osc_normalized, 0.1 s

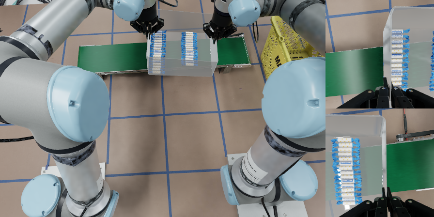R 557 -228 175, 0 0 -100, -11 -99 0, 4. L 586 46 191, 0 0 -100, -10 -100 -1, 4. Camera -38 20 897, 39 -2 -92, -6 -100 -1

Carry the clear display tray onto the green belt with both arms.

[0.005, 0.001, -0.013, 0.000, 0.000, 0.000, 1.00, 0.005, 0.001, -0.013, 0.000, 0.000, 0.000, 1.00]
